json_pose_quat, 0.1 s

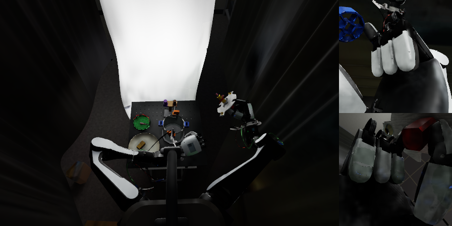R 487 -340 269, 40 79 46, -89 46 -3, 26, tips 39 97 69, 43 48 76, 23 76 1, 39 72 -12, 53 71 -25. L 307 -136 205, 27 -52 -81, 4 -84 55, 44, tips 32 -108 77, 36 -41 85, 15 -76 10, 30 -76 -4, 44 -76 -15. Camera -127 35 1157, 54 -3 -84, -4 -100 1
{"right": {"position": [0.487, -0.340, 0.269], "rotation": [0.735, -0.282, 0.438, 0.434], "gripper": 0.026, "thumb": [0.039, 0.097, 0.069], "index": [0.043, 0.048, 0.076], "middle": [0.023, 0.076, 0.001], "ring": [0.039, 0.072, -0.012], "little": [0.053, 0.071, -0.025]}, "left": {"position": [0.307, -0.136, 0.205], "rotation": [0.282, 0.950, 0.056, 0.123], "gripper": 0.044, "thumb": [0.032, -0.108, 0.077], "index": [0.036, -0.041, 0.085], "middle": [0.015, -0.076, 0.010], "ring": [0.030, -0.076, -0.004], "little": [0.044, -0.076, -0.015]}}

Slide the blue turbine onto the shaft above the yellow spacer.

{"right": {"position": [0.470, -0.316, 0.260], "rotation": [0.706, -0.310, 0.418, 0.480], "gripper": 0.000, "thumb": [0.040, 0.097, 0.068]}, "left": {"position": [0.318, -0.103, 0.220], "rotation": [0.279, 0.947, -0.001, 0.160], "gripper": 0.000, "ring": [0.031, -0.076, -0.004]}}
